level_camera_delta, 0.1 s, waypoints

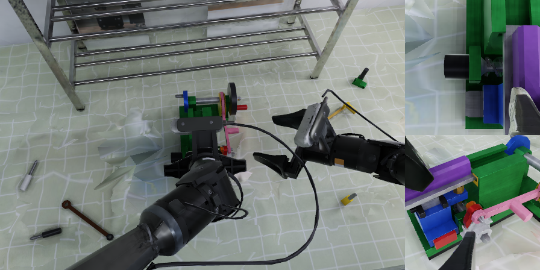R 137 555 296, -79 42 44, 47 -2 88, 87. L 2 561 250, -3 83 56, 100 0 6, 16. Camera 676, 0 88 48, 100 0 0

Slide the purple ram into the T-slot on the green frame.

R501501501500501500499 L496498500496499500496
